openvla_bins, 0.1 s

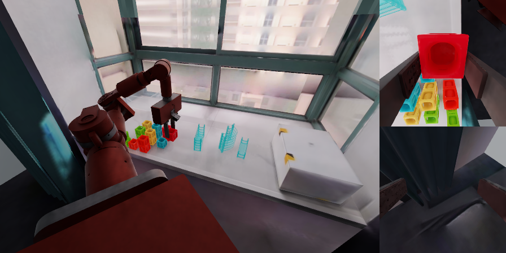R 687 637 289, 64 33 69, 52 47 -71, 94. L -93 29 734, 1 83 56, -45 50 -74, 44. Base. Head 58 33. Camera 589, 0 -84 -55

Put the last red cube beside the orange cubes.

128 128 128 128 128 128 255 126 130 129 126 128 129 90 128 128 128 128 128
